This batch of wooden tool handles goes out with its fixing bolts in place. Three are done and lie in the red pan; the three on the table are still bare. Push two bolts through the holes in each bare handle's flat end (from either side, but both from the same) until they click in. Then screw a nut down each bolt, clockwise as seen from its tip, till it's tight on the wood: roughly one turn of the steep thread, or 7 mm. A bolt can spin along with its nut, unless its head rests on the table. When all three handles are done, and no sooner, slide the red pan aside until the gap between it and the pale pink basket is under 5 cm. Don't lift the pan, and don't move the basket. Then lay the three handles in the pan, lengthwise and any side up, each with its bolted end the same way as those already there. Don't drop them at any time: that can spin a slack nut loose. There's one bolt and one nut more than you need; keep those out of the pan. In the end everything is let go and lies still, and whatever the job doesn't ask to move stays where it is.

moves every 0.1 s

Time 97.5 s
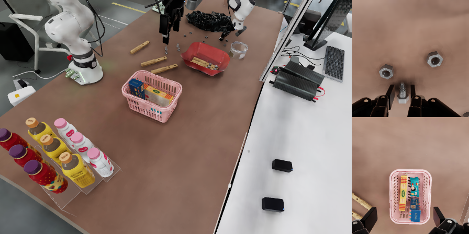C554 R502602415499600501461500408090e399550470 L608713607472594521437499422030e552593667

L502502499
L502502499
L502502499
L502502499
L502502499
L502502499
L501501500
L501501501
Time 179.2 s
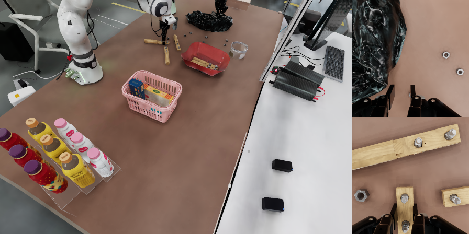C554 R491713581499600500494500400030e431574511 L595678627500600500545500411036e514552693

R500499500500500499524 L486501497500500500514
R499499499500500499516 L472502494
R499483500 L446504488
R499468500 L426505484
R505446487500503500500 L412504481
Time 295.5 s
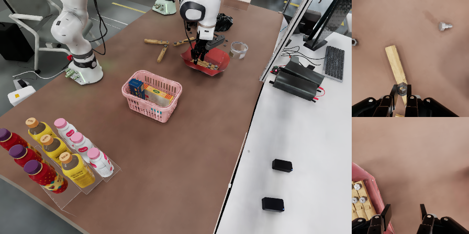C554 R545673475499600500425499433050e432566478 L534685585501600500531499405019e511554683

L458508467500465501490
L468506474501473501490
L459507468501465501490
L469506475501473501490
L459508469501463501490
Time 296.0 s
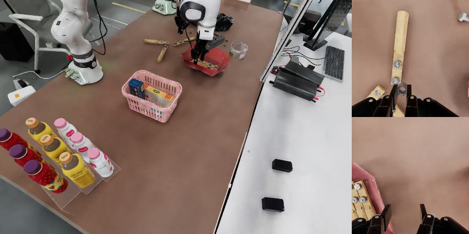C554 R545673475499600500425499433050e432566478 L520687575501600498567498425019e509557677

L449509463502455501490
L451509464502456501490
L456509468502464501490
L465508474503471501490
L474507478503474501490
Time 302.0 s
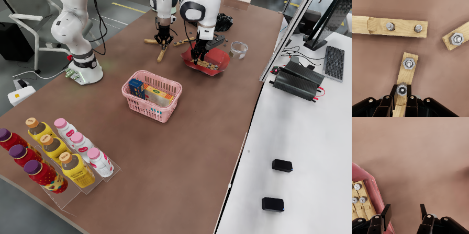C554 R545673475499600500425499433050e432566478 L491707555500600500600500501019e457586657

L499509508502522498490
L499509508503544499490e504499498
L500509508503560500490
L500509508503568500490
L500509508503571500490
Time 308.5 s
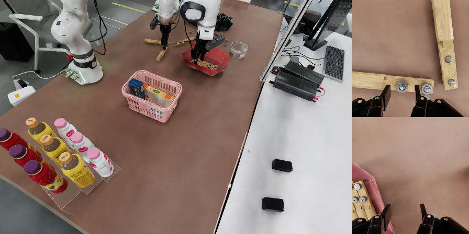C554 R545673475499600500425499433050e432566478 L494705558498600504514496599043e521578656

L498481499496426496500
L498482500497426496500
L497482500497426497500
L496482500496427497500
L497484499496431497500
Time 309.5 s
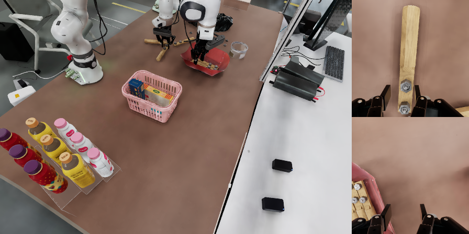C554 R545673475499600500425499433050e432566478 L495708559500600503404499526043e510575655

L493501498496495500500
L492497496496497500500
L492494495496498500500
L492492494496498500500
L492492494496498500500
L492492495496498500500
L492492495496498500500
L492492495496498500500
L492492495496498500500
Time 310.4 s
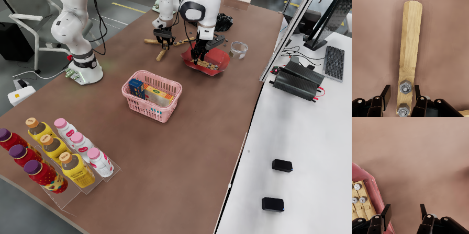C554 R545673475499600500425499433050e432566478 L495709560500600503403499525043e510575654

L492492495496498500500
L494492497497499500500
L496493499
L498493501
L500494502
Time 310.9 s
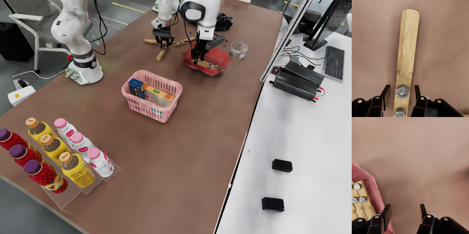C554 R545673475499600500425499433050e432566478 L493709558499600501403499523043e510575654

L500494502
L500494502
L500494502
L500494502
L500494503
L501495503
L501496502
L502498502
L502499501
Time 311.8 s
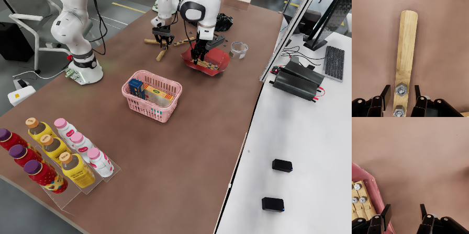C554 R545673475499600500425499433050e432566478 L493708558499600500403499523043e509574655

L502500501
L502500501
L502500501
L502500501
L502499501
L502499501
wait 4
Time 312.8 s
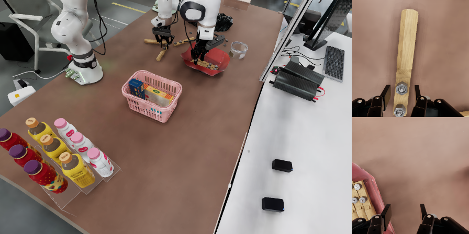C554 R545673475499600500425499433050e432566478 L493707559499600500403499523043e510574655

L501501500
L501503500
L500503500
L500503500
L500502499
L500502499
L500502499
L500502499
L500502499
L500501498
L500501498
L500501498
L500501498
L500501498
L500501498
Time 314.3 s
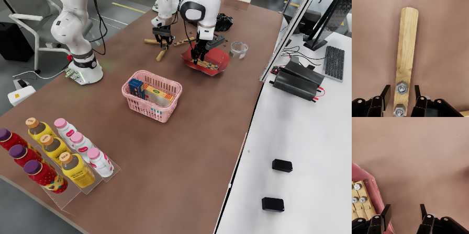C554 R545673475499600500425499433050e432566478 L493708559500600500403500523043e510574656

L500501499500500500460
L500501499500500500460
L500501499500500500460
L500501499500500500475
L500501499500500500481
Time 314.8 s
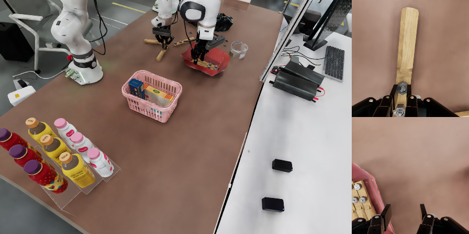C554 R545673475499600500425499433050e432566478 L493708559500600500403500523018e510574656

L500501499500500500481
L500501499500500500481
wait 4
L500503501
L500504504501500499490
L500506506
L499509508502500498490
L499509507502520499490
L500509507502541499490
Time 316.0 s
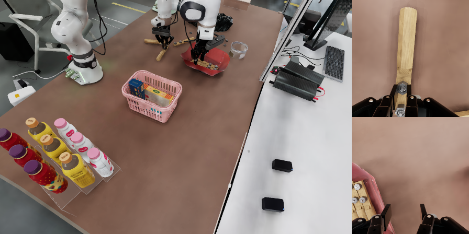C554 R545673475499600500425499433050e432566478 L494708559502600500405502532018e510574656

L500509507503557500490
L500509507504564502490
L500509507505567502490
L500509507505568502490
L499509507505569502490
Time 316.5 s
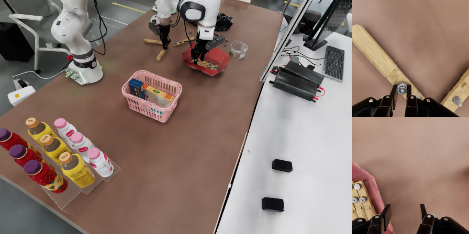C554 R545673475499600500425499433050e432566478 L494708558503600499457502590018e515575656

L499509507505569502490
L500509507505549501490
L500509507505529501490
L500509507504514501490
L500509507504508501490
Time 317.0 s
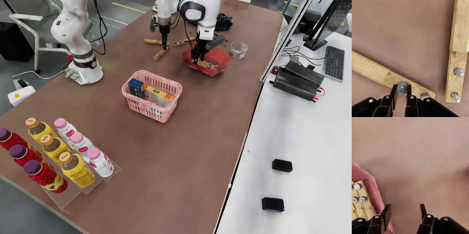C554 R545673475499600500425499433050e432566478 L494708558502600498503502600018e519577656

L500509507504505501490
L500509507504504501490
L500509507504504501490
L500509507504504501490
L500509507504504501490
L500509507504504501490
L500509507504504501490
L500509507504503501490
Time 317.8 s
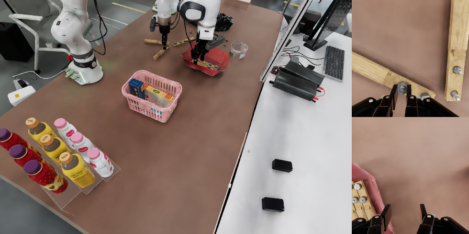C554 R545673475499600500425499433050e432566478 L494708558502600499506501600018e519577656

L500509507504502501490
L500509507503501501490
L500509507503501501490
L500509507503501501490
L499509507503517501490
L498509507504532501490
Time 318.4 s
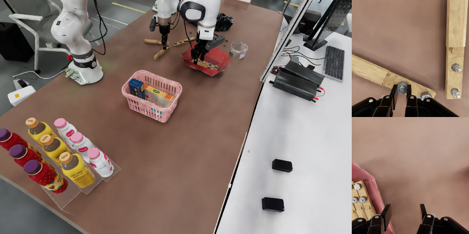C554 R545673475499600500425499433050e432566478 L494708558502600499515500599018e520577656

L498509507504544501490
L498509506504549501490
L499509505503535501490
L499509505503520501490
L499509505503509501490
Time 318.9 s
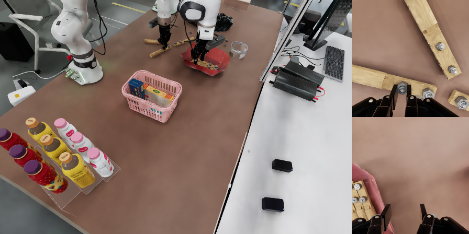C554 R545673475499600500425499433050e432566478 L493708559502600500556499583018e523579656

L499509505503505500490
L499509505502503500490
L499509505502502501490
L499509505502502501490
L499509505502502501490
L499509505502502501490
L499509505502502501490
L499509505502502501490
L499509505
L499509505
L499503503501501502517
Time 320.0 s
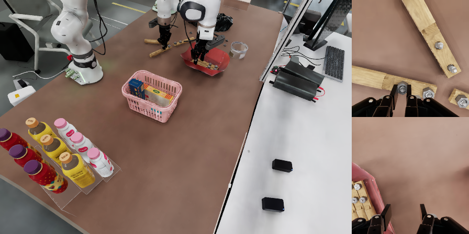C554 R545673475499600500425499433050e432566478 L493708559502600500557499582018e524579656

L499498501500500502517
L499498501500500502517
L499498501500500502510
L499481501
L499466500
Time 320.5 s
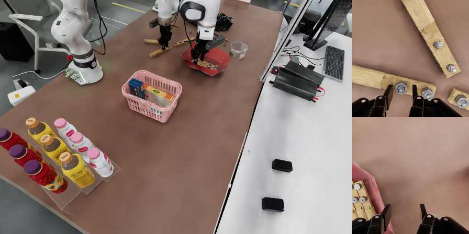C554 R545673475499600500425499433050e432566478 L494708559501600500557500582036e525578657

L518448505500487501500
L538435512501474500500
L560429518501460499500
L571429524500452498500
L575438529500447498500
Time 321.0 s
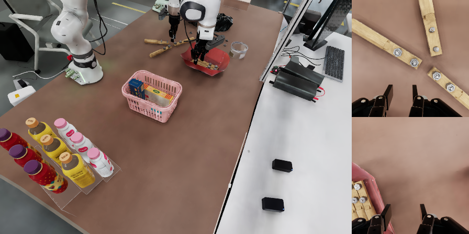C554 R545673475499600500425499433050e432566478 L511689560498600500523500597036e526570667

L575447533501444498500
L577463534501441499500
L580477533501438499500
L581486531500436499500
L581491530500436500500
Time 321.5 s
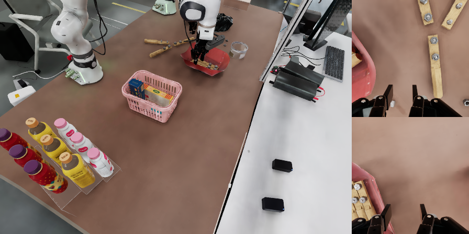C554 R545673475499600500425499433050e432566478 L544680570500600501451499587036e527563677

L580497527499436500500
L579500523498436500500
L578507518498437499500
L577515513497439500500
L576522509496440500500
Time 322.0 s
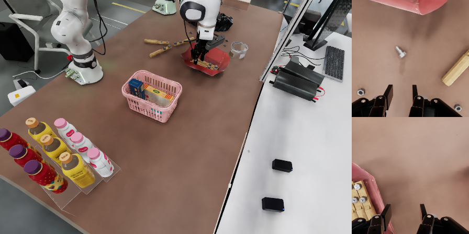C554 R545673475499600500425499433050e432566478 L576685583501600504404500527036e532565679

L576528505496440501500
L573529502496443501500
L570526500496447500500
L561521496496454500500
L553515493496459499500
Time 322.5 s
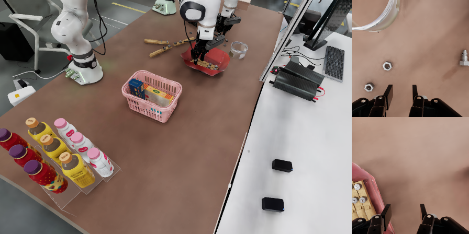C554 R545673475499600500425499433050e432566478 L603698591499600504407501462036e543574675

L540510490496468499500
L531507488496475499500
L519502486496484499500
L510499484497490499500
L505495484497493499500
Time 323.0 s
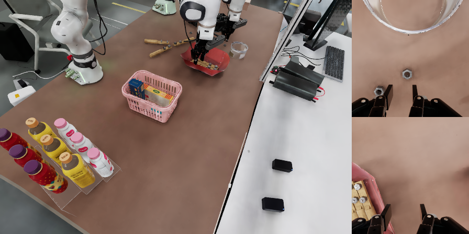C554 R545673475499600500425499433050e432566478 L611704592498600503418500443036e548580673

L503492484497495499500
L503490486497496499500
L504489487497496498500
L504490488497496499500
L504490488497496499500
L504490488497496499500
L504490488497496499500
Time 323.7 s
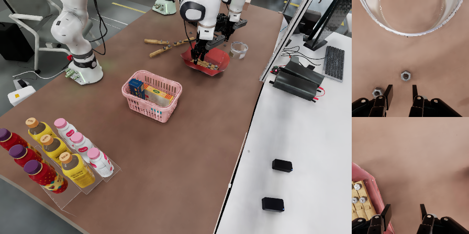C554 R545673475499600500425499433050e432566478 L611704591498600502419500442036e548581672

L504490489497496499500
L503491490498497498500
L502494493
L500496496
L501496497
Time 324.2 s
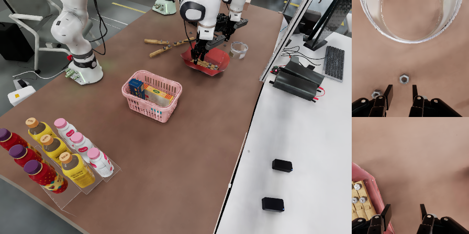C554 R545673475499600500425499433050e432566478 L612703589499600501420500440036e547581671

L501496498
L502496498
L501496498
L501496498
L501496498
L501496498
L501496498
L500496498
L500497499
L499497500
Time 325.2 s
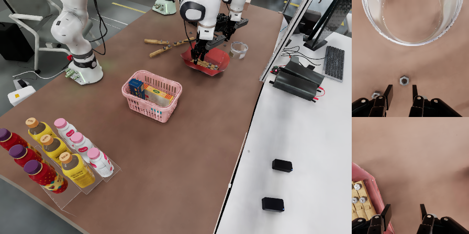C554 R545673475499600500425499433050e432566478 L612702588500600500420500439036e547581671

L499497501
L499498501
L499498502
L500498502
L500498502
L499498502
L499498501
L499498501
L499506502500500500508
L499515502500500500508
L499524502500501500508
L498532502
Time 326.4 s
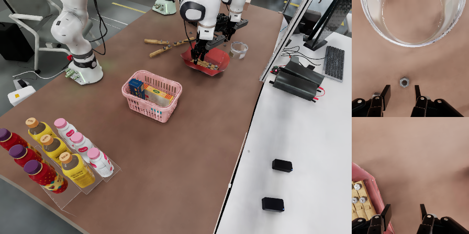C554 R545673475499600500425499433050e432566478 L613705588500600500421500439044e547582671

L498533502
L498529503
L499519502
L500510502
L500504502
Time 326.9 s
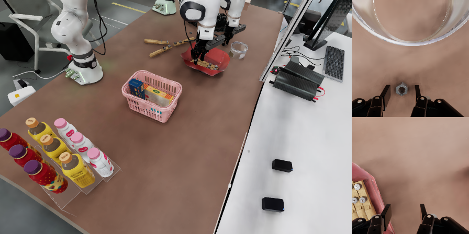C554 R545673475499600500425499433050e432566478 L612713588499600500421499439044e549586669

L501502501
L501502502
L501502502
L501502502
L501502502
L500502502
L500502502
L500502502
L500502502
L500502502
L500502502
L500502501
L500502501
hold
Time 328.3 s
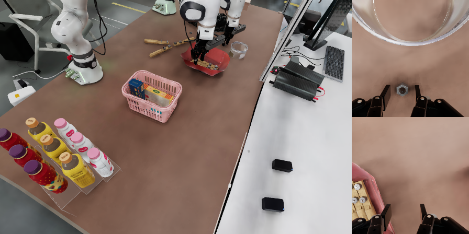C554 R545673475499600500425499433050e432566478 L612713588500600500420500440044e549586669

hold
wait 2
L500500500500500500460
L500500500500500500460
L500500500500500500460
L500500500500500501474
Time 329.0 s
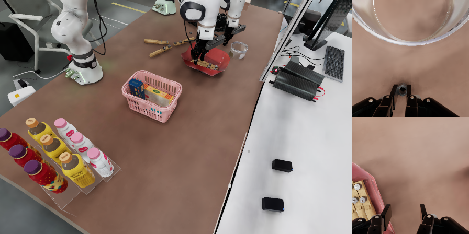C554 R545673475499600500425499433050e432566478 L612713588500600500420500440019e549586669

L500500500500500501481
L500500500500500501481
L500500500500500501481
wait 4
L499486500
L498471500500499501490
L475461499500486501490
L451453498500474501490
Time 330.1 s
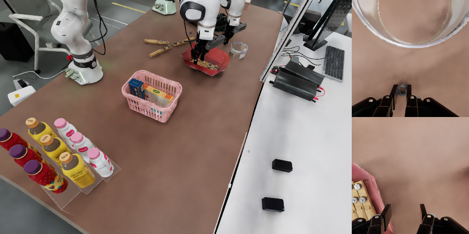C554 R545673475499600500425499433050e432566478 L612709587500600500424500435019e547583669

L424457498500461501490
L405464501500454501490
L398471504501451500490
L400475508500449499490
L404478509500448499490
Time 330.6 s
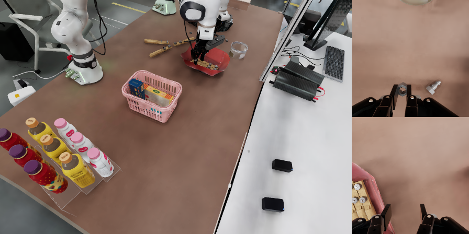C554 R545673475499600500425499433050e432566478 L579700583499600501470501405019e531570670

L408479510499447499490
L410481509499447499490
L411482508498447499490
L410484507498447499490
L410485507498447499490
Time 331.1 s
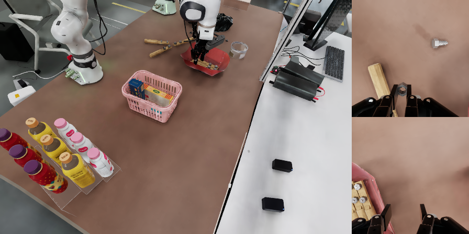C554 R545673475499600500425499433050e432566478 L545696581500600502535502406019e515561673

L411485506498447499490
L413485505498447499490
L419486505498450500490
L425486505498453500490
L437488505497458500490
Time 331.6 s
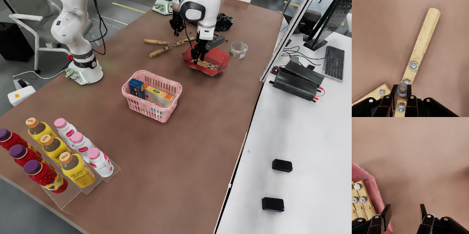C554 R545673475499600500425499433050e432566478 L512694580501600502583501444018e504557675

L446489504497463500490
L460494505497471501490
L471498505498478501490
L485500506498486501490
L494501505498491501490
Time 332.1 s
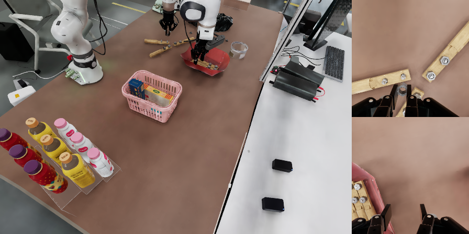C554 R545673475499600500425499433050e432566478 L498694580501600502595500470019e498557675

L498499504498494501490
L499498504498495501490e492497506
L499497503498495501490e493497506
L497497503498496501490
L496497503498497501490
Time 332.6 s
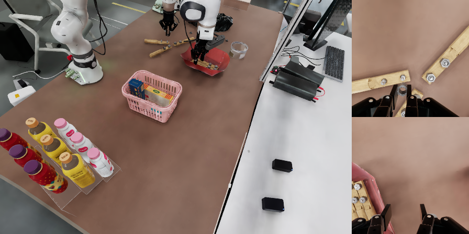C554 R545673475499600500425499433050e432566478 L498695581501600502596500472019e496557675

L497497503498498501490
L498497503498497501490
L498497503498497501490
L498497503498497501490
L497497503498498501490
L497497503498498501490
L497497503
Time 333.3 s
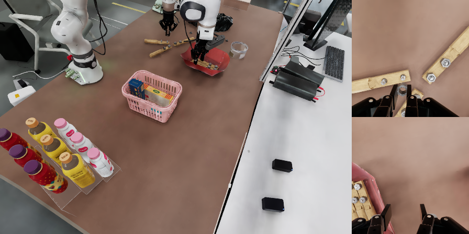C554 R545673475499600500425499433050e432566478 L498695581501600501596499472019e496557675

L497496503
L498496503
L498496503
L498507503
L498517503
L498524503
L498527502
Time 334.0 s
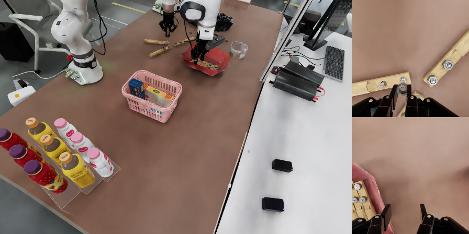C554 R545673475499600500425499433050e432566478 L498699582501600501596499473019e496558674

L498520500e490508488
L498512499e490505493
L498504498
L497499497
L499498497
